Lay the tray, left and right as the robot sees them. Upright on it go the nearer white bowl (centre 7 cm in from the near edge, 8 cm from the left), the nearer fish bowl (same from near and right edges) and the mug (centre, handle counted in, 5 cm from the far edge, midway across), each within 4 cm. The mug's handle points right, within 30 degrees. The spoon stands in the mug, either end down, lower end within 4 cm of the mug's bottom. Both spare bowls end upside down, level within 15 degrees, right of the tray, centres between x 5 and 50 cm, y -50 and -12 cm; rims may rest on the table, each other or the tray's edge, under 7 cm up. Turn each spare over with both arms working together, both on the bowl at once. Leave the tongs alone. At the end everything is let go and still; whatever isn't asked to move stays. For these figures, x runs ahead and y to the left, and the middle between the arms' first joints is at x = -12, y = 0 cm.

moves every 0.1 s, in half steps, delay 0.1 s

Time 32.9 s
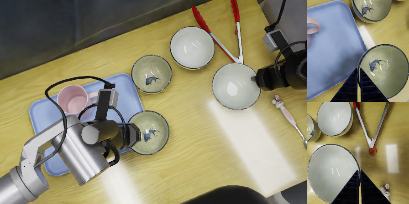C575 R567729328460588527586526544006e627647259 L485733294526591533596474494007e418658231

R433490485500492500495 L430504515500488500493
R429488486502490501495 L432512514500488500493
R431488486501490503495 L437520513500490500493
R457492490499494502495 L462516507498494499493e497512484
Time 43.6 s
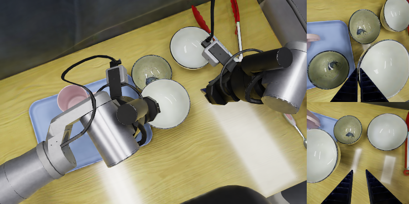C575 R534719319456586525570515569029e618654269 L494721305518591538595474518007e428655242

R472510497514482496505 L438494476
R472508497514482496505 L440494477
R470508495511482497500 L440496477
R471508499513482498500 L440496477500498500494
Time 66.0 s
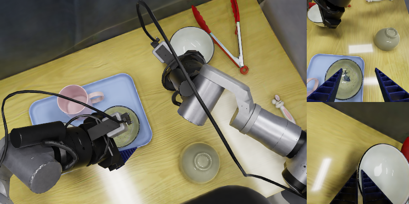C575 R519745347480578560571469563009e583681269 L488721289564571530542500409071e412664212

R502500501500500500492
R502500501500500500492
R499484497
R496466492
R492448493
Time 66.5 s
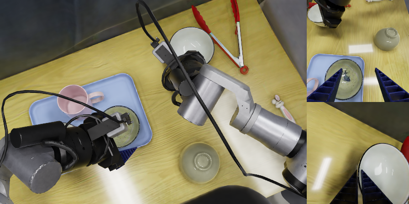C575 R519743346481578559571469564009e583680269 L488721289564571530542500409071e412664212

R491440495
R492460499
R497484503
R501496503
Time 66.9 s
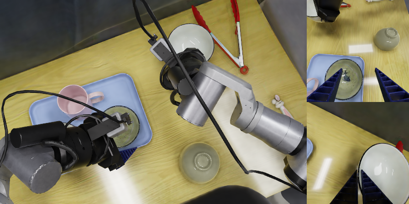C575 R517735345480578559571469564009e584679270 L488721289564571530542500409071e412664212

R501496503
R501496503
R501496503
R501496503
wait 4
R494492487491504510492
R489484475484506518492
R485474470481506525492
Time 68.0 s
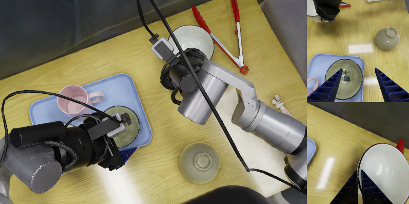C575 R517734343478579556573475564009e584679270 L488721289564571530542500409071e412664212

R483472463478508529492
R483472463476510530492
R483474463476510530492
R488476465478510529492
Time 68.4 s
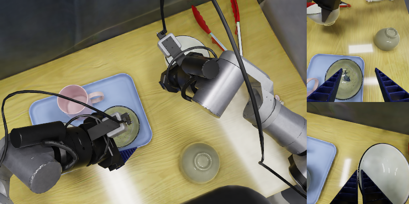C575 R513728335464582544579502561009e587680268 L488721289564571530542500409071e412664212

R486478464479508531492
R486478464479508533492
R488480465478510531492
R488484465479510531492
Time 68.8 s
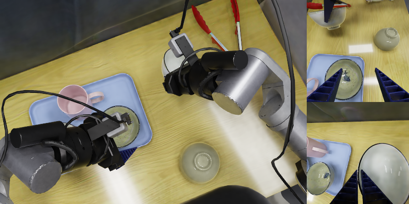C575 R510724327448578534579529553009e591681263 L488721289564571530542500409071e412664212

R488486465481508534492
R493490464479508533492
R492490466481510534492e503518446
R493494464481510534492e498518441
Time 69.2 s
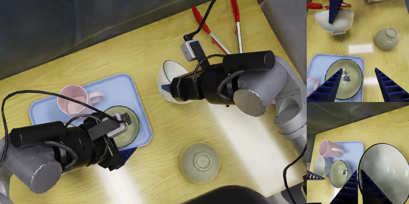C575 R508721320432568527572555542009e594683254 L488721289564571530542500409071e412664213

R495496463481510534492
R498500466481510534492 L511510512503502499500
R497504463481510534492 L524522524503506499500
R497506463481510534492 L535532528500506500500
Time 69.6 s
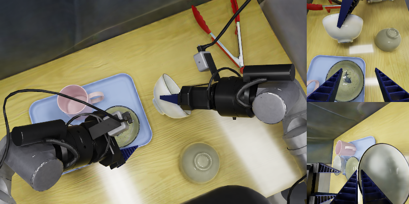C575 R507720312418553524558576530009e594686242 L490723291564571530541501409071e414665214

R497506463482510536492 L538536531497506501500
R500508466483510534492 L536538524
R500510466481510532492 L534538519
R500506481490506518492 L531536514
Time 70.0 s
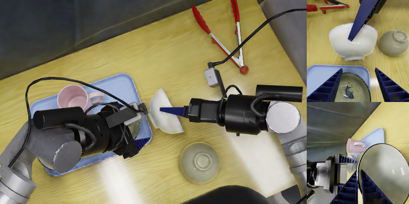C575 R506720305409534524538591517009e593687231 L497730297565571527538500408071e421669222

R500504494496502505492e517494499 L530534512
R497496501e520492509 L515520507500502500479
R497500495 L504506499500502500479
R495498496 L503500499500500500487
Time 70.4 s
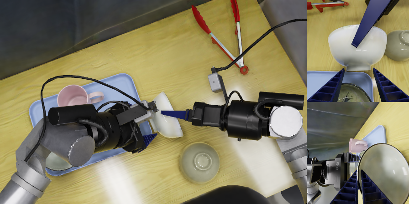C575 R507721304408530525534593514009e594687229 L501735299565571527538500407060e426671224

R495496496 L505498497501500498493
R495496496 L506498496501502498494
R495498496 L507498498501502498495
R495498496 L507498498501500498495
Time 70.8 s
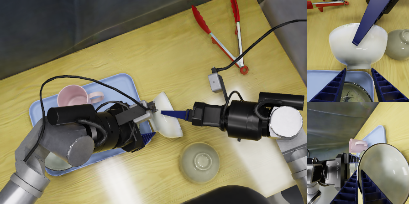C575 R507721304408530525534593514009e594687229 L501735299565571527537501407055e426671224

R506496502494500511492 L513494500499500497505
R515494505491500520492 L518490502
R524496512489500528492 L523488505
R527498513486500531492 L525488506
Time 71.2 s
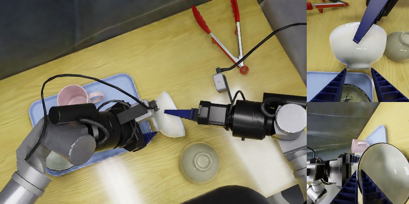C575 R510721305405522524525596510009e593687231 L502734299565571526538500407054e426671225

R518500510489500520492 L520492504
R514504509493500517492e502500528 L518494504
R514504509493500521492e500498534 L520494504
R515506507492498518492 L520496502
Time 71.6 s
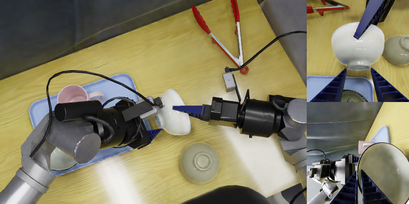C575 R515721307403508524509600503009e592688236 L505733301565571527538500407053e428671227

R510504503494498511492 L517498499
R507502504495498509492 L516496501
R507502504497500510492 L515496500
R507502504497500510492 L514496502
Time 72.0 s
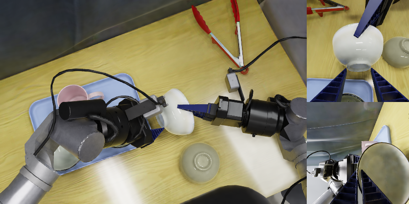C575 R517722308403500523500600499009e591688241 L507733301565571526538500407053e429671228

R507502504495500509492 L516498501
R505502504495498509492 L514498502
R503502503498498508492 L515498500
L511496499
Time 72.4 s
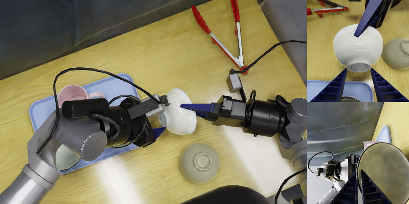C575 R519723308403495523494600497009e589688244 L508733302565571526538500407053e430671228

L511496499
R498496499 L511496499
R498496499 L511496499
R498496499 L511496499
R498496499 L511496499
R498496499 L509496499
R498496499 L509496499
R505502504499500502507 L515496500500500500514
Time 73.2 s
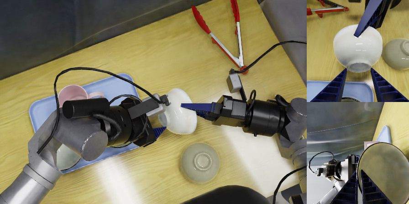C575 R519723309403494523493600496009e589688246 L508733302565571526538500407052e430671229

R513508506 L520494502
R524514512501500498509 L525492506499502504495
R533520515502500494500 L525494508498502508488
R537528516503502490514 L529496509498502508493
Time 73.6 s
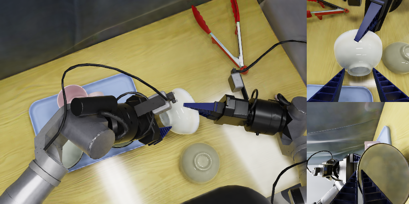C575 R522724310403492522492600497010e589687250 L512732303564573526538500407059e432671231

R536532514502500488500 L529500507498500508500
R534536513502500486506 L529506507497500510500
R531534514506500483500 L527508509497502510500
R527534509505500477517 L515506505496502505511
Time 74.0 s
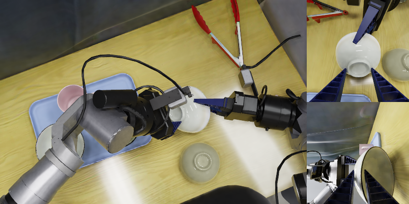C575 R529729313403499523499600501024e590684256 L518731305560576525538500407054e437669237

R523534505507500471516 L504506501497500501511
R518528502512500470527 L489498496499498502508
R512522502514500469519 L481490494
R507518498512500468527 L472484489
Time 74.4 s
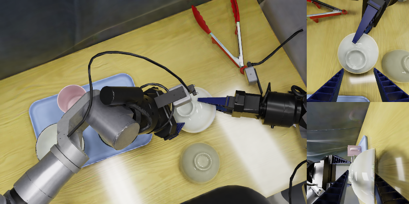C575 R532736314404517524519598507053e595684251 L519731305558578524538500407066e438668238

R503516497512498468519 L469480486
R497514497514498471526 L467478485
R495510496513498473518 L467478485499500502500
R503508497510500474519 L464478486499500502506
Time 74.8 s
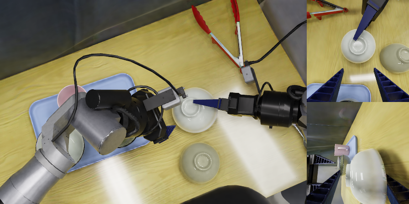C575 R532739314410535526540590515088e601683242 L512727303558578524538500407066e432667236

R510504501510500476512 L466476487500500500506
R523504507509498480506 L468480488500500500505
R528504511508498482500 L475484488
R528506511507500485500 L482488492
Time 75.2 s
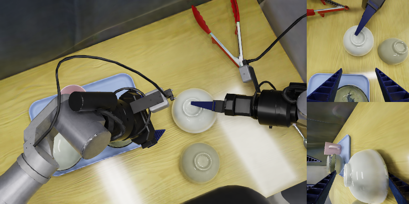C575 R534740315416547528553582521103e605681239 L505722300557579523538500407073e427665233

R521504507504500493500 L491496495
R521504507
R521502507
R519502506
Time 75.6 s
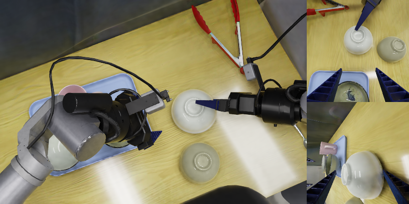C575 R538741316418550529557579523103e607680239 L504721299557578523538500407073e425664232

R517502507
R517502507
R517500507
R515502507
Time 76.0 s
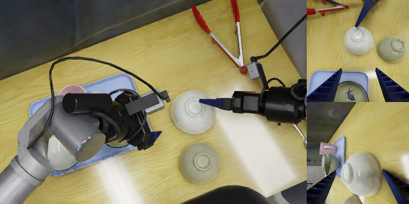C575 R540741317418550529557579523103e607679240 L504722299557578523538500407073e425664232

R509502505
R505502504
R505502504
R505502504
R506502502
R504500501
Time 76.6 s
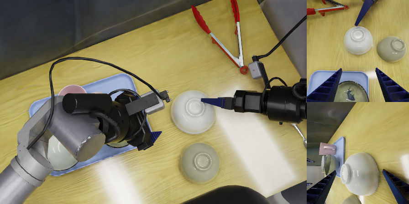C575 R541741317419550529557579523103e607679240 L504722299557578523538500407073e425664232

hold
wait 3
R510482503 L484496491499496502500
R517462506 L466492481500492500500
R535464503497494489494 L454490473500490500500
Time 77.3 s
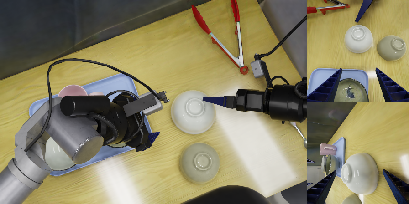C575 R543738318419551529557579523103e609677241 L501721298557579524540500408073e423664230

R548476494493488475494 L449488469500488500500
R555488492493486468490 L450486467501488498500
R552500487493484468492 L450486467501488498500
R551506485491482468489 L448486466500488500500
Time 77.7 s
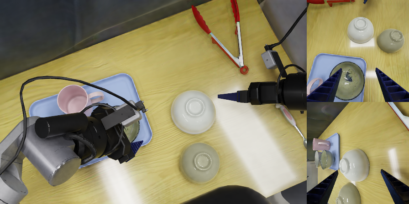C575 R553734317428566521569568524093e617669245 L490719292554579530548500412073e414662220

R552504489491484468492 L450486467501488498500
R552504489494484467489 L450488467501488498500e474492437
R552504487492484466493 L448488466500486500500e476490438
R550504489491484468489 L448488466500486500500
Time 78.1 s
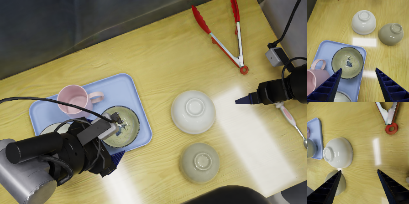C575 R565736315445583509581551529079e622661252 L479716285552578535556500417073e407659207

R552504489491482468492e500478534 L447486468501488498500
R552504487491484468489 L448488466501488498500
R551504491491486468493 L447488468500486500500
R554504490492484466489 L450488467501486498500
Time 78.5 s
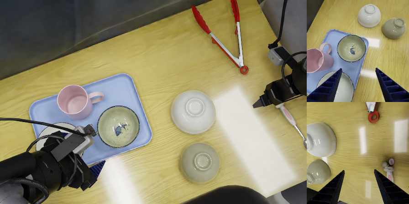C575 R577736312466594498587532537065e622656259 L467713279548578540564501423073e402653195

R554504490491484468492 L448488466501488498500
R554504488491484468489 L446490466498488499500
R554504490492484466493 L447488468500486500500
R552504489491484468490 L447488468500486500500e497452444
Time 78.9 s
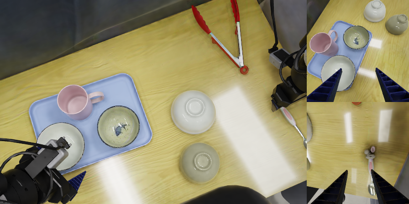C575 R589737310492599490588512546051e621652265 L455710272545577545571501429073e399642183

R549502491493486470493 L447490464498488499500e500448448
R529502495495492482500 L445488468501486498500
R505500497 L445490468500486500500
Re502486507 L469496479498492499500
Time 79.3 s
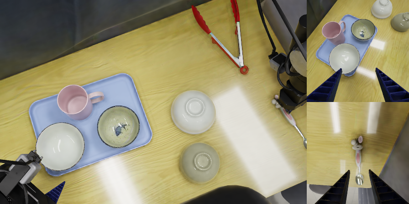C575 R597738309509599486585499552043e619651269 L444708265540577550577501436073e399630173

Re504482508 L474496483498494499500
L466492481500492500500
L462496480500490500500
L477500486500494500500
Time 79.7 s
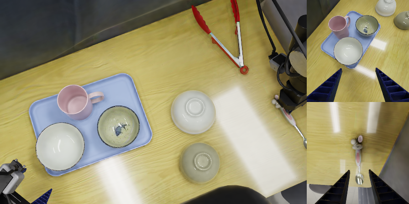C575 R597738309510598486585499552043e620649270 L438706261538577552580500440073e400621169

L480500489500496500500
L482496492500494500500
L482498492498494499500
Re503486505 L487498494e509516480
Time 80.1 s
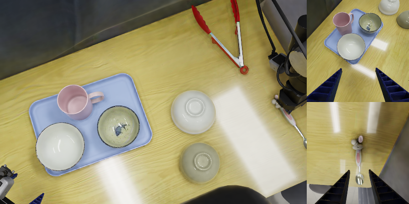C575 R597738309510598486585499552043e620649270 L434706259536577553582501443073e402619165

Re502484507 L487498494501496498500e509518480
L487496496
L487498494500496500500
L487498496
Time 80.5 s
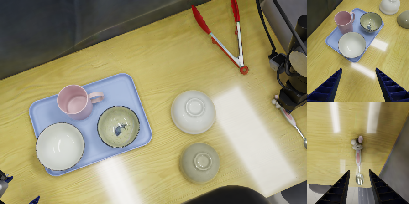C575 R597738309510598486585499552043e620648271 L432705258536577553583500444073e403622162

L493500496
L496500499
hold
hold
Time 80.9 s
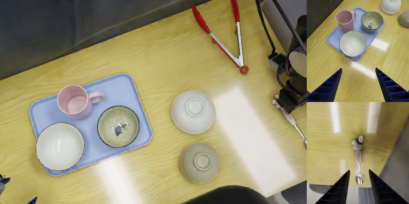C575 R597738309510598486585499552043e620648271 L431705257535577554583501445073e403622161

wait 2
R503516497
R504532495
R506546487
R507552485
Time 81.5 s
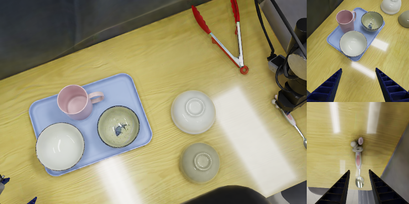C575 R597742309509599486585499552043e619649271 L431705257535577554583500445073e403622160

R507546485
R506538487
R504530493
R504524495
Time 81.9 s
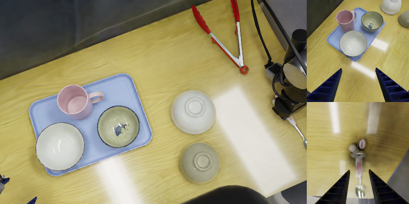C575 R598750307509599486585499552043e618653270 L431705257535577554583500445073e403622160

R503512497500498500460
R500504500500498500460
R500502500500500500473
R503502499500500500484
